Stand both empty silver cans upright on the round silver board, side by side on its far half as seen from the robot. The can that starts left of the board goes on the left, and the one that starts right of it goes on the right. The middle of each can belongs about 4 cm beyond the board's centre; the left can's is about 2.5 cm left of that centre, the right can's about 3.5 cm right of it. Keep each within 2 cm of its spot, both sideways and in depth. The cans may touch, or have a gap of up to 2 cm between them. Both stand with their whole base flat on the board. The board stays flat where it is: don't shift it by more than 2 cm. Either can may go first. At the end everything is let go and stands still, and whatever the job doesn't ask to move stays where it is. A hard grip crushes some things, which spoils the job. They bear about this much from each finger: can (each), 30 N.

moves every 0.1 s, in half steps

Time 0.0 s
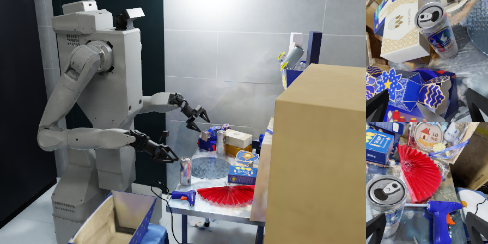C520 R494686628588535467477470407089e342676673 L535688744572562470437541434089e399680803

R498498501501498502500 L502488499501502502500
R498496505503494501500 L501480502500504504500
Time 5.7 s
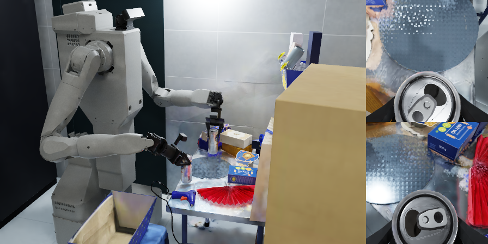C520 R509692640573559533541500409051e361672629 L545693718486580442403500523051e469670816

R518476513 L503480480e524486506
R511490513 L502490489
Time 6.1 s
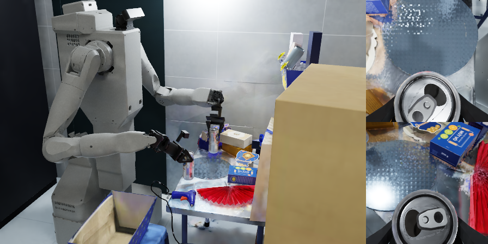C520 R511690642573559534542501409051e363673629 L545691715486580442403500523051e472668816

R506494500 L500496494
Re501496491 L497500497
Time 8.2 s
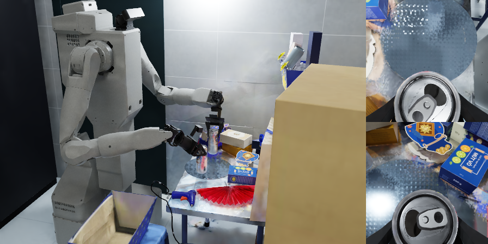C520 R529689658573559534542500409051e382678635 L544691712485580442403500524051e474667817

R557498545e559510516 L504500499
R558496547 L503500497
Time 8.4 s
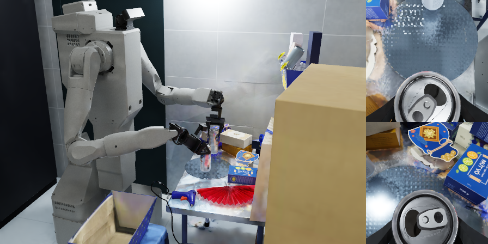C520 R534690663573559534542500409051e388679637 L545690712486580442403500524051e474667816

R561498543 L500502496
R545498530 L500500496
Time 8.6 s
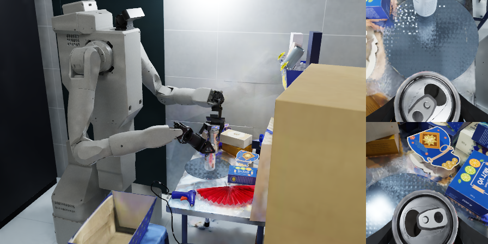C520 R539690667573559534542500409051e393680639 L545690712486580442403500523051e474667816

R531512525 L500500494
R525530514 L501500491
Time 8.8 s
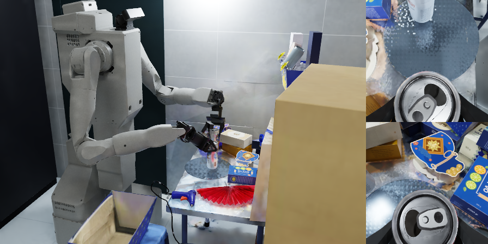C520 R542690669573559534542500409051e396681641 L545690712486580442403500523051e475667816

R515538507 L500502489
R505532509 L500502487
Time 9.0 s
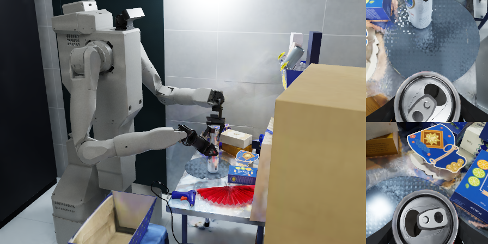C520 R543695669573559534542501409051e396681642 L546690711486580442403500523051e475667816

R501520504 L498502488
R500516500 L498500488
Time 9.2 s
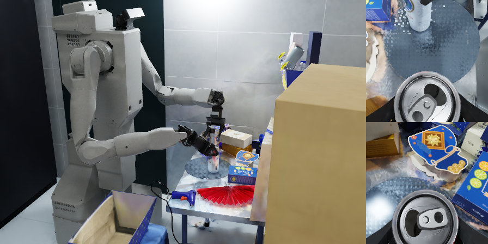C520 R544695670573559534542500409051e396681642 L545690710486580442403500523051e475667815

R502512499e499498492 L500500489
R500508500e498496490 L500500489
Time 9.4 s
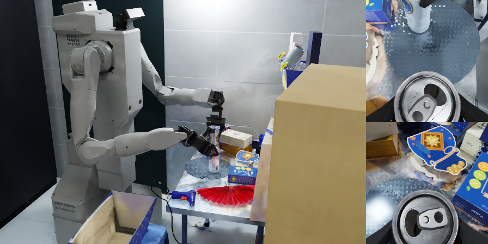C520 R544695670574558534542500409051e396681642 L545690709486580442403500523051e475667814

R498508501501500502540 L500502489
R497506497501502502540 L500502489
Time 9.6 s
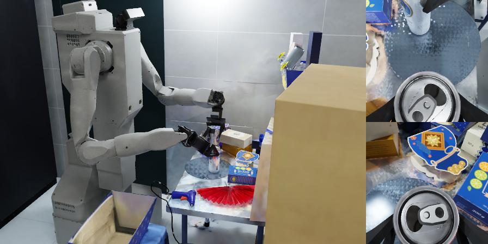C520 R544696670574558534542500409073e396681641 L545690709486580442403500523051e476667814

R489498493500502500528 L502502476
R479486491500500500508 L501500463
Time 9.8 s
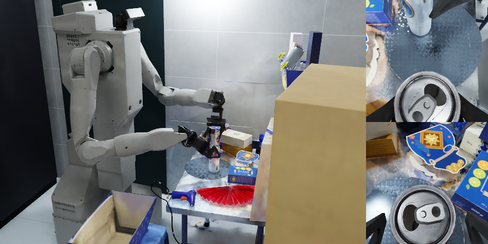C520 R544696669574558534541500409089e396681641 L546691708486581443403500523051e476667813

R460474483e467490470 L501498440
R448464475 L502496427
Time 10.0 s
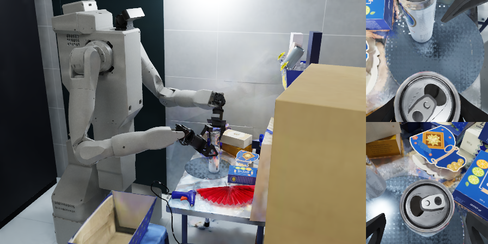C520 R541693669574558535542501409090e394680639 L546691703486581443403499523051e477668809

R464476477 L504496447
R464476477 L504494447499500496500
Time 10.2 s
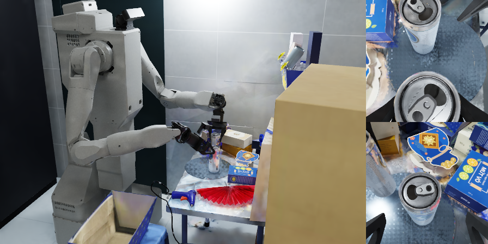C520 R536689664574558533541500409090e389679635 L546690695486580442403500524051e480669803

R454468481 L506500442
R457468482 L504502447
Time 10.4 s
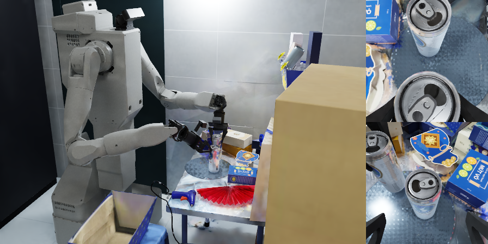C520 R532685663574558534541500409090e386678634 L547691691488581443403501523051e481669800

R460470472e466480459 L498506448
R456466474e464476454 L500518460
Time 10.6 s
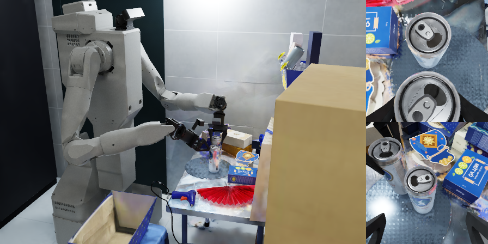C520 R528682661574558534541501409090e383676630 L547692686487581442403501523051e481670796

R462472473 L503520473
R471476474 L498520484
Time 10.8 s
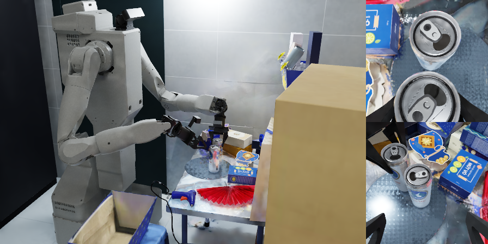C520 R525678657574558533541500409090e380674626 L547694685487581443403501522051e481670794

R475478484 L498522490
R481490494 L498522494
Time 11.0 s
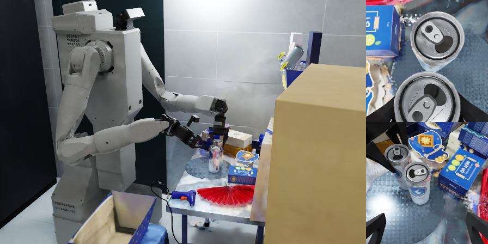C520 R523676656574558533541500409090e379674625 L548695684488581442403501522051e481670794

R490498497e491484476 L499520496
Re496488478 L497512497
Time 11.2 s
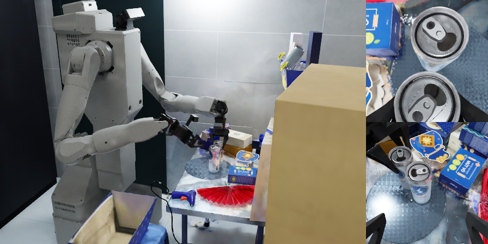C520 R522676657573559534541501409090e378673624 L548697684488581442403501522051e481671793

L496506495
R504494494 L496502495500502500539e492506490
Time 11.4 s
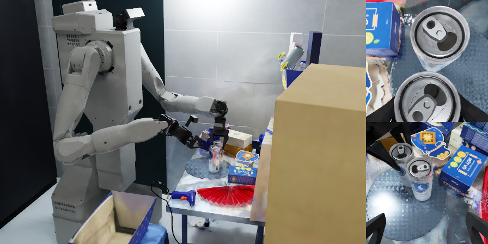C520 R521677656573559534542501409090e377672622 L548697684488581442403502522057e480671793

R504494500 L497500497500502500539
L495488504499500503527
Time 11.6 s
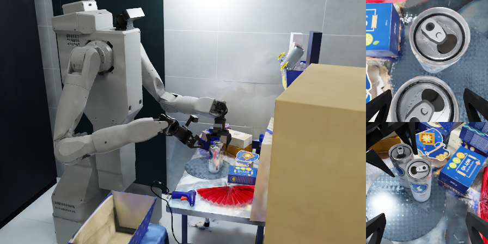C520 R522676656573559534541500409090e378672622 L547697683488581443403502523086e480671792

Re501488478 L500476517500500500507
Re499484475 L506456534
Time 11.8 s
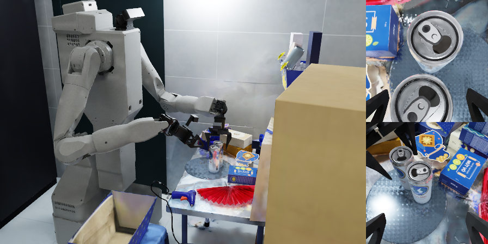C520 R522676657574558534541501409090e378671621 L547695684487581442403501523089e480671794

R497500497 L511444547
R500498494 L513454542
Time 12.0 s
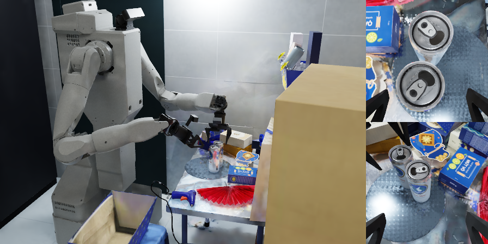C520 R522676656574559534541500409090e378670620 L548689689487581442403501523089e481670797

R499502503 L510460537
R500504504e500482472 L504460533
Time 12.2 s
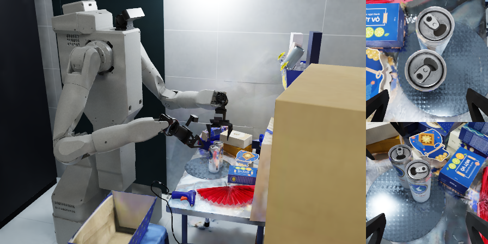C520 R522676656574559534541500409090e378670620 L549687692488581443403502522089e482669799

R500502500e501478468 L500462528
R500498494 L503470526
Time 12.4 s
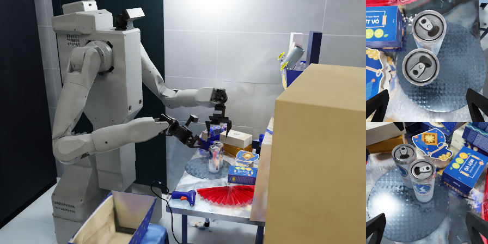C520 R522676656573559534542501409090e378668617 L548682694487581442403501523089e483668801

R502496493 L506476521
R500502504 L503480518
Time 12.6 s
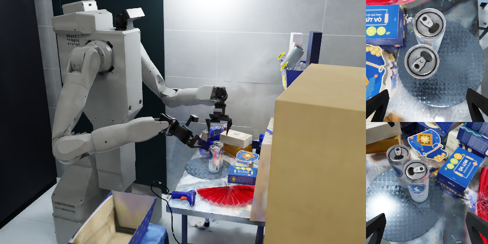C520 R522676655574559533541500409090e378668616 L548681696488581443403502523089e483667803

R498504507e502480471 L501484515
Re503476467 L501484515
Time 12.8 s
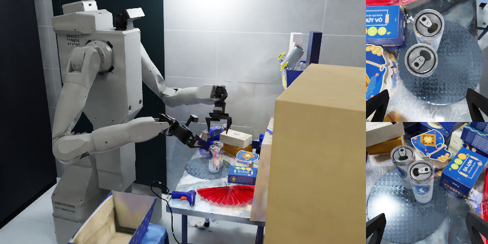C520 R522677657573559535542502409090e378667615 L548679697488581443403502523089e483666804

R499498492 L501486515e510486520
R503496490 L500486513e510486522
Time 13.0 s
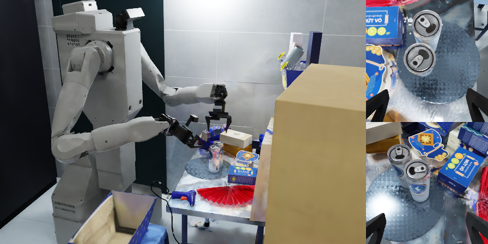C520 R522676655574559533541500409090e378665613 L548678698487580442403501524089e484665805

R500502504 L504486516
R497506510e502478471 L504488511
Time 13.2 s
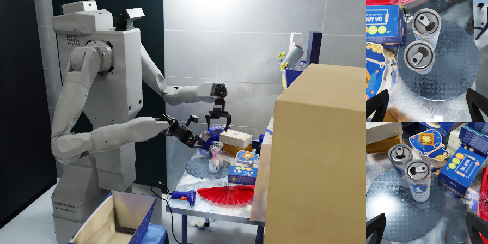C520 R522676656574559534541501409090e378665612 L548677699487581443403501523089e484665807

Re505478473 L502494506
R501496491 L503496503
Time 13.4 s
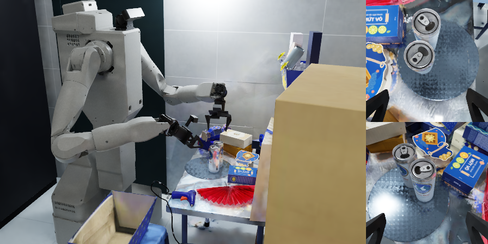C520 R522676656573559534542501409090e379663610 L548677699487581443403501523089e485664807

R503496490 L503496503
R498504505 L503496503
